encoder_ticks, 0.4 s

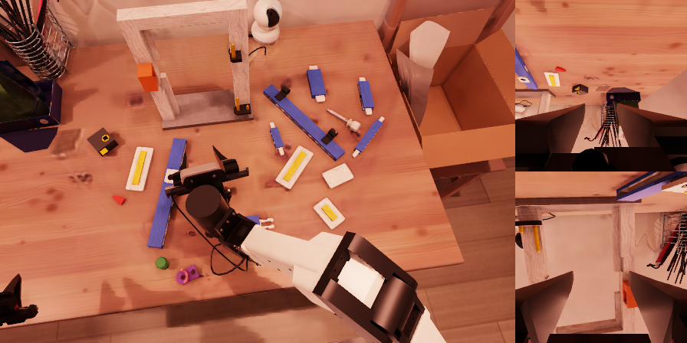R joints 47 133 83 35 38 12, 491 64 108, 96 14 -22, -13 99 5, 59. L joints 38 54 39 -30 28 26, 269 404 169, 76 1 -65, 0 100 1, 38. Camera 152 -4 752, 40 -7 -91, -16 -99 0
2585,3563,2994,2441,2479,2180,59,2478,2667,2491,1706,2370,2341,38

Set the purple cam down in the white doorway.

2642,3535,2953,2402,2510,2230,60,2478,2667,2491,1706,2370,2341,38
